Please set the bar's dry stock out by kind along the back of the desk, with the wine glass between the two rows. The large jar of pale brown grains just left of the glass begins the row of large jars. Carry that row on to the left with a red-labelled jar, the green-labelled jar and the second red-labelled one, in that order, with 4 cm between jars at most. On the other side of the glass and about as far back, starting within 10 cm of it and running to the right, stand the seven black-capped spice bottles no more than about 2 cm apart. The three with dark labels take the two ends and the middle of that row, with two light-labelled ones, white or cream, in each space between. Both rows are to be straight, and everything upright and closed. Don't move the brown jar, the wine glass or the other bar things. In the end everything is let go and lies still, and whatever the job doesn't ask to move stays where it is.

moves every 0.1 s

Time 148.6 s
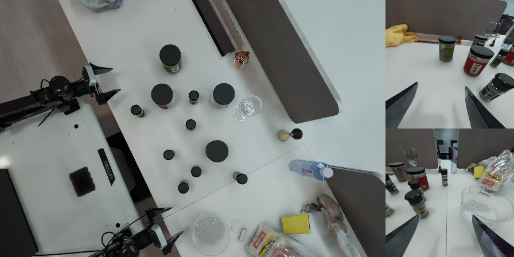C584 R485709187587524543545499411085 L423711323590525537538498408086

L508493494
L517487489500501500500
L530472481501504500500
L541461476501507500500
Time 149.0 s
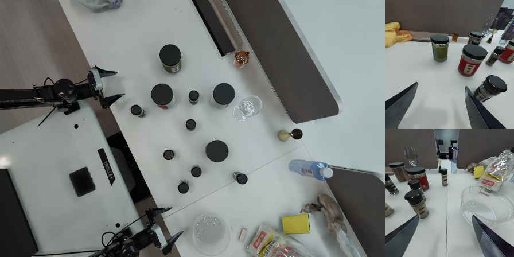C584 R485709187587524543545499411085 L429710318589530533535500406086

L550463469501512501500
L553471465501514502500
L555481461501517504500
L557486460502519505500
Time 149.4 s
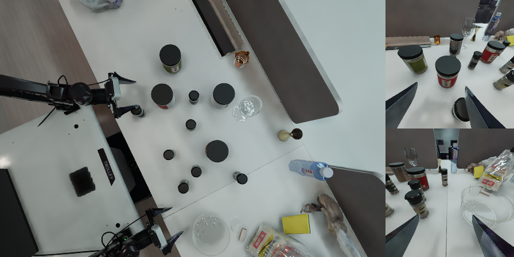C584 R485709187587524543545499411085 L451700303592537514515502401086

L557490459502522506500
L557493457501523507500
L556496456501524508500
L554500456502524509500
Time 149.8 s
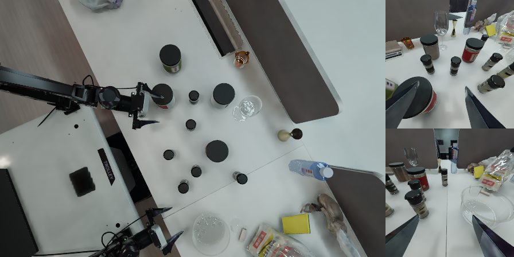C584 R485709187587524543545499411085 L473698287588546489486503401086

L553502456502523509500
L552503456501522509500
L551504457501521508500
L550505457501520508500
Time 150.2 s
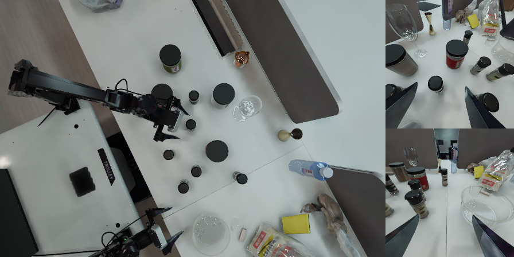C584 R485709187587524543545499411085 L495699270577555468461501408086

L544506462501516506500
L537507466501513505500
L525510476501508504500
L515513484500506503500
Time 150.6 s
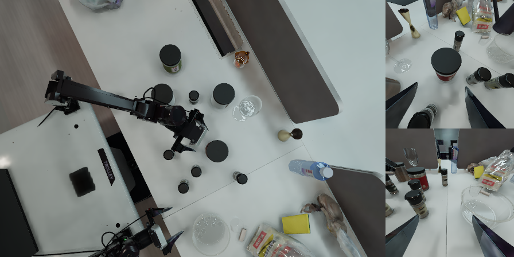C584 R485709187587524543545499411085 L509703259569560459449500414086

L506508492500504501500
L501501496
L500496497
L500495497
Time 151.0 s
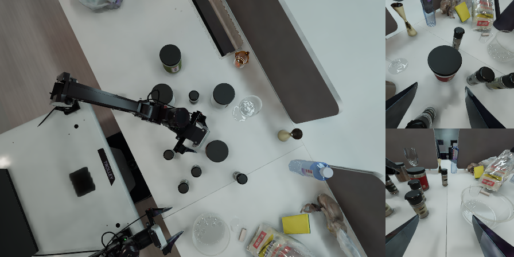C584 R485709187587524543545499411085 L509706258567561459448499415086

L500495497
L500495497
L500496498
L500497499
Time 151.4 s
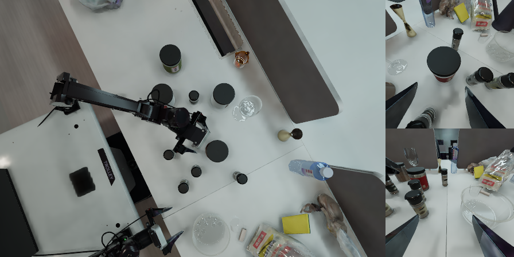C584 R485709187587524543545499411085 L509705258567561458447499415086

L500498499
L500498499
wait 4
L505505497
L511511494
L517519491
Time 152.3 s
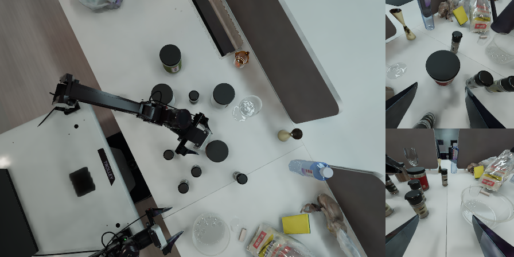C584 R485709187587524543545499411085 L512706256568559457446500416086

L518525491
L519523491
L521519490
L520517490
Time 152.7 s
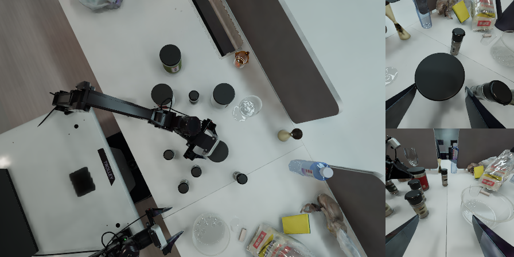C584 R485709187587524543545499411085 L519712252567560456445500416086

L518518491
L513517494500498502500
L509515496501498502500
L505510499501498502500
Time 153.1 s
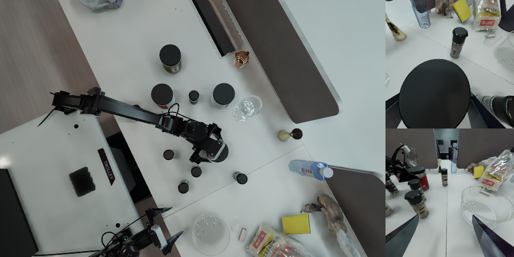C584 R485709187587524543545499411085 L524717248567559456445500416086

L502507501
L500506502
L500507503
L500507503
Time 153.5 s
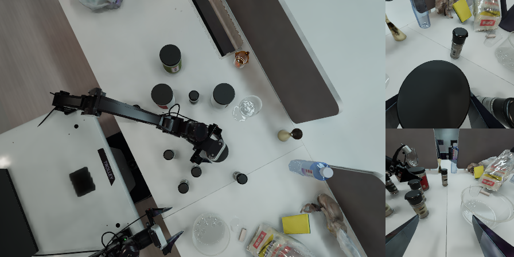C584 R485709187587524543545499411085 L525717248568560457446500416086

L500506502
L500505502
L500503502
hold
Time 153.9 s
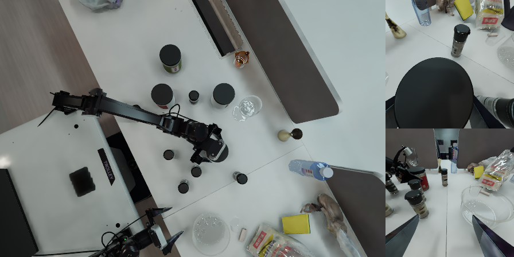C584 R485709187587524543545499411085 L525719248567561458447500415086

hold
hold
L500500500500500500460
L500500500500500500460
L500500500500500500460
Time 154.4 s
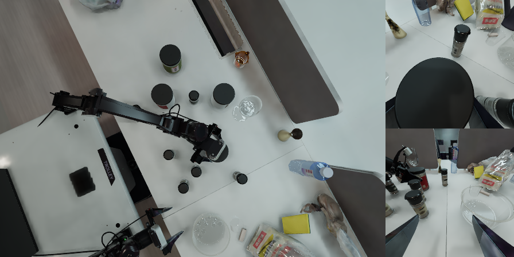C584 R485709187587524543545499411085 L525719248567561458447500415082

L500500500500500500460
L500501500500500500460
L498488502
L497476503
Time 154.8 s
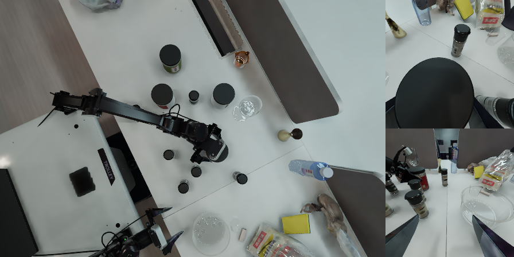C584 R485709187587524543545500411085 L524718248566562458447500415082

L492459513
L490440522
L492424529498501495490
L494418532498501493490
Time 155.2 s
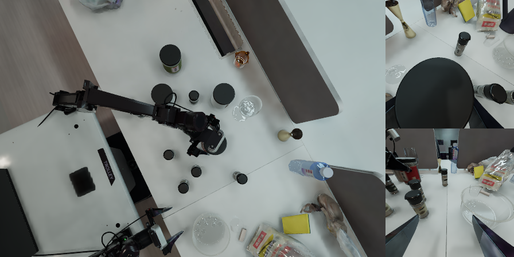C584 R485709187587524543545500411085 L521702258565564459448498414080

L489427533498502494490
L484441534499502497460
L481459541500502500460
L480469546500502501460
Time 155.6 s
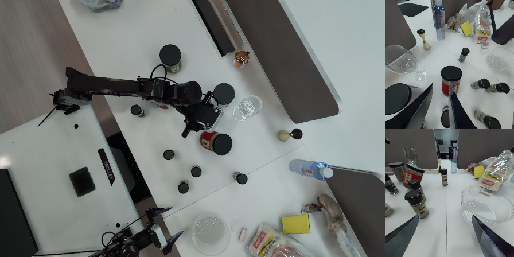C584 R485709187587524543545500411085 L518681273568560458448499414018

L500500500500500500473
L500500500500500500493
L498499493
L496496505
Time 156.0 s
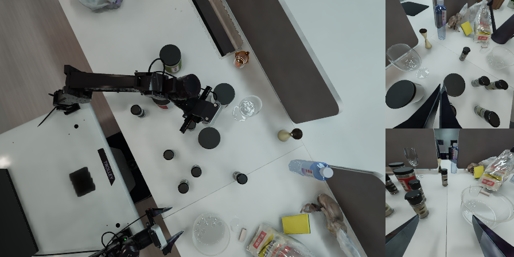C584 R485709187587524543545500411085 L517680275568561458449498414000

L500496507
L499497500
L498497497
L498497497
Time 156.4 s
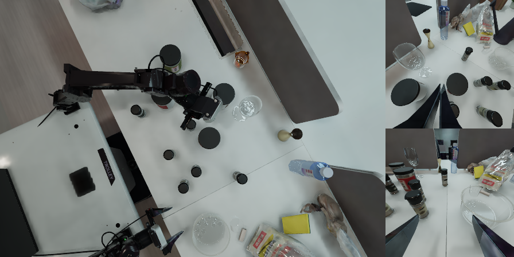C584 R485709187587524543545500411085 L517680277568561459449499414000

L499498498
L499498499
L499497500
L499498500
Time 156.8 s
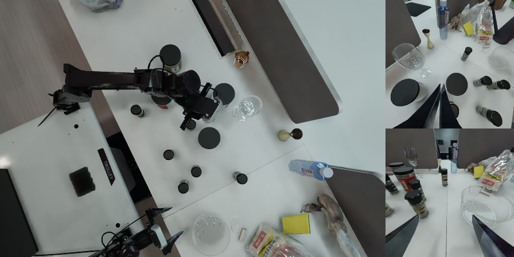C584 R485709187587524543545500411085 L517680277568561459449499414000

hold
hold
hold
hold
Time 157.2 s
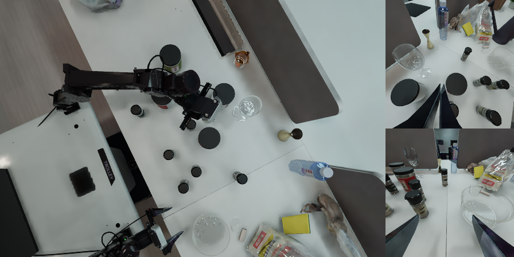C584 R485709187587524543545500411085 L517679276568560459449499414000

R500500500500500500480 L500500500500500500540
R500500500500500500480 L501500500500500500540
R500500500500500500490 L501500500500500500540
L500500500500500500535
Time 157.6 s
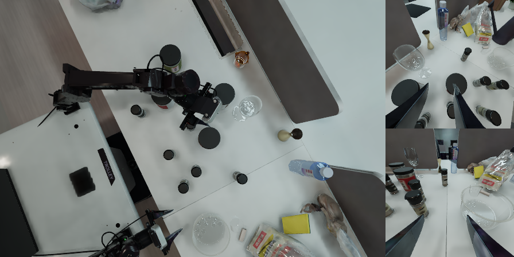C584 R485709187587524543545500411066 L517679276568560459449499414051

L500502500500500500521
L500502500500500500508
hold
L501497500
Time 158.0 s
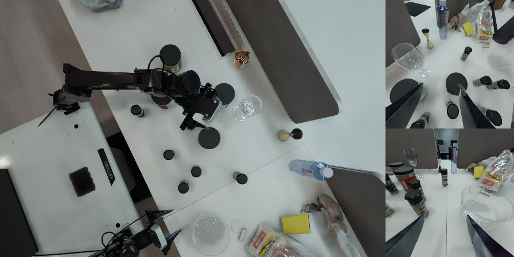C584 R485709187587524543545500411066 L517680276568561459449499414065

L500498500
R500494510 L494500511500499500500
R500488520 L488504522500498500500
R502474534500503501500 L479506541500490499500
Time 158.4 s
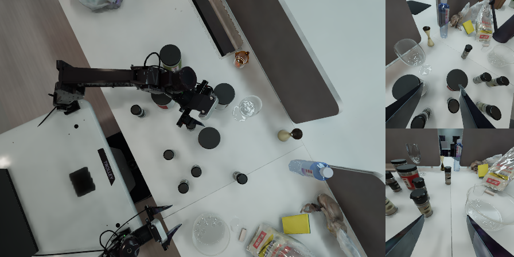C584 R484709193585529544547498412066 L513681281568561460450498413065

R504465544501507502500 L474507555500483497500
R505467554502510504500 L471506563500475495500
R505475558502512506500 L472505565500470494500
R504487562500512509500 L471507567500467495500
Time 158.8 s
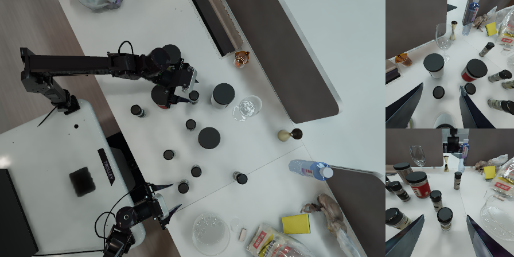C584 R486699215586537536539499408066 L501684304579558483478500402065

R504494562500512510500 L470507568500466495500
R502500561498511511500 L469508568500466495500
R500502560498511512500 L468509568500467495500
R498503560497511512500 L471508561500473496500
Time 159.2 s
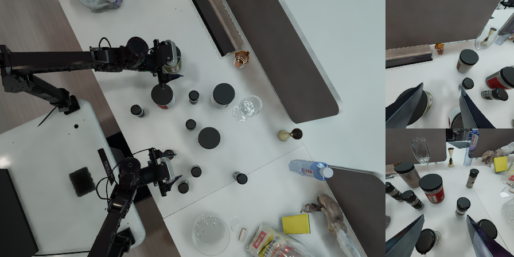C584 R487698242583550525527502404066 L489688330583554516519501402065

R496504559496511511500 L473507555500478497500
R495505556496510510500 L480505540500486498500
R495506553496509509500 L485505530500491499500
R498507543496507507500 L493503516500496500500
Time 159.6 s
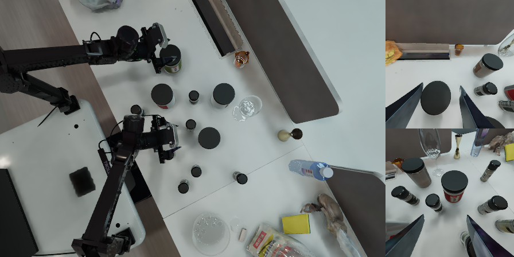C584 R487700267578561514516502401066 L482689344580552530535501406065

R498509535496504506500 L498503506
R502512519497502504500 L500502501
R506514508498501502500 L500502501
R505508501 L500502501
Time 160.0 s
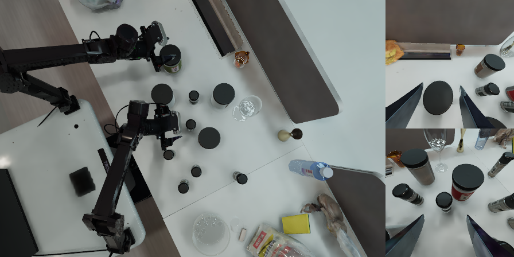C584 R488706274576565510513500401066 L481689345580552530535501406065

R503501500 L500502501
R500497500 L500502501
R499497500
R499498500
R499498500
R500498500
hold
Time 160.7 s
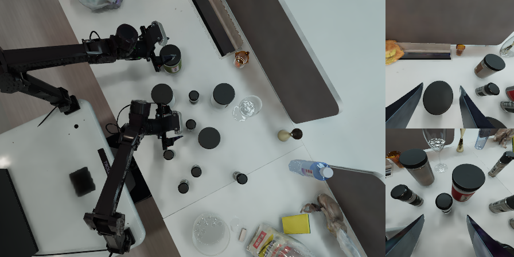C584 R489706274576564510512500401066 L481689345580552530535501406065

hold
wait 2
R506508502
R513516504
R521522505
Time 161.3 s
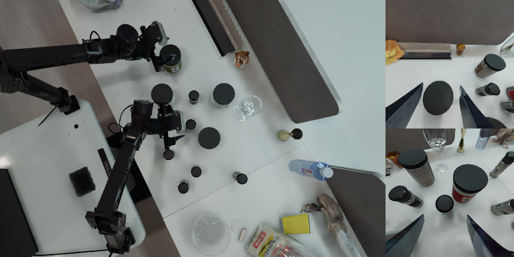C584 R490707275576564510513500401066 L481689345580552531535501406065

R524525504
R520519504
R515514504
R508508503
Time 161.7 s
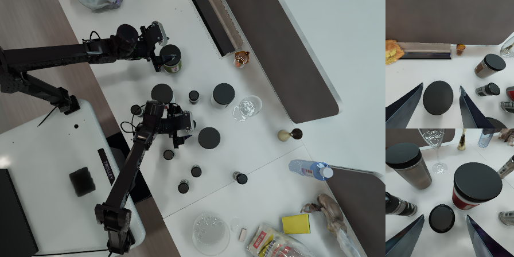C584 R498714276576564509512500401066 L481689345580552531535501406065

R503505502
R501504501
R501504501
R501503501
R501503501
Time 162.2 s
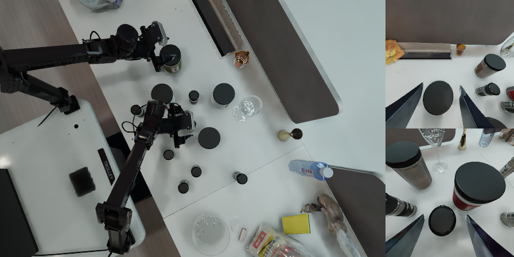C584 R498715276576564510513500401066 L481689345580552531535501406065

R501502500
hold
hold
hold
hold
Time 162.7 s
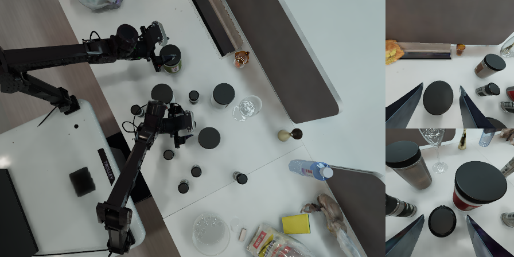C584 R499715276576565510513500401066 L481689345580552531535501406065

R500501500499501500460
R500500500499501500460
R500499499500500500460
R500499499500500500462
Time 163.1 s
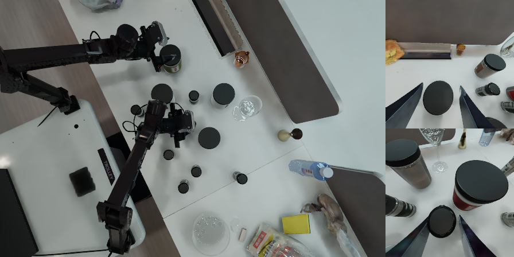C584 R499716276576565509513499401039 L481689345580552531535501406065

R500499500500500500462
R500499500500500500462
R499487499
R498476499
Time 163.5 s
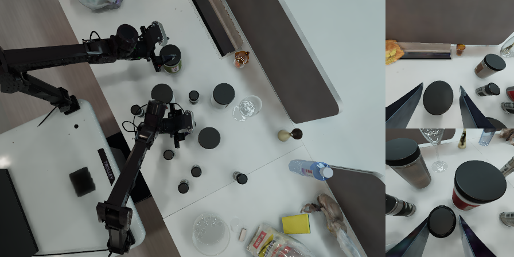C584 R498714276575566508513498401039 L481689345580552531535501406065

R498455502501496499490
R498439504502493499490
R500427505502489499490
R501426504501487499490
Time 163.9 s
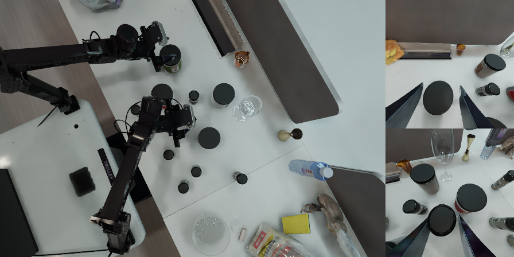C584 R498692278574565517522501403031 L481689345580552531535501406065

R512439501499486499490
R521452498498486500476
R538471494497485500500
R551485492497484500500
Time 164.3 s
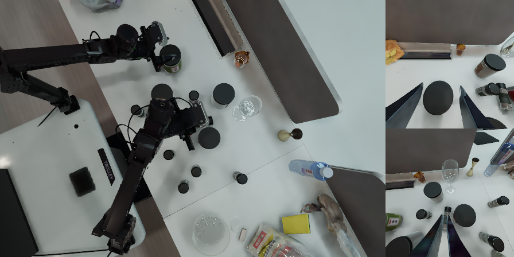C584 R507675278571564528536501407000 L481689345580552531535501406065

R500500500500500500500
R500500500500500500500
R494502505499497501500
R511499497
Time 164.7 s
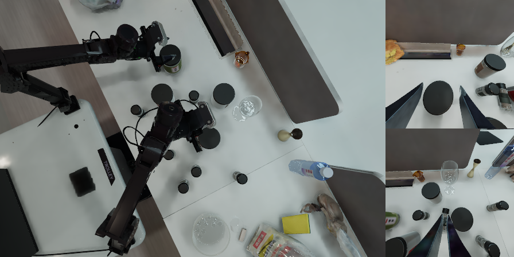C584 R512675276569566529539500408000 L481689345580552531535501406065

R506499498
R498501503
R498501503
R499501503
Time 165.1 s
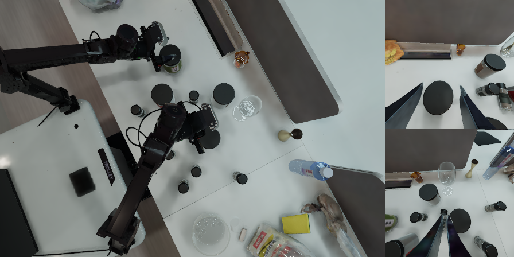C584 R513675275569566529539499408000 L481689345580552531535501406065

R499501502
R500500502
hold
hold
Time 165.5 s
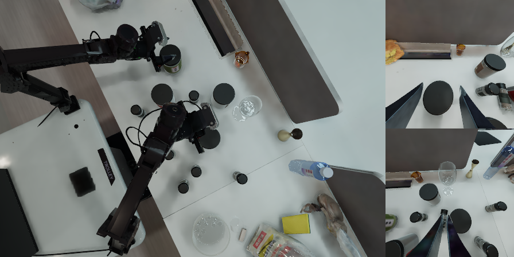C584 R513675275569566529539499408000 L481689345580552531535501406065

hold
hold
R500500501501500500540 L500500500500500500521
R500500500501500500540 L500500500500500500521
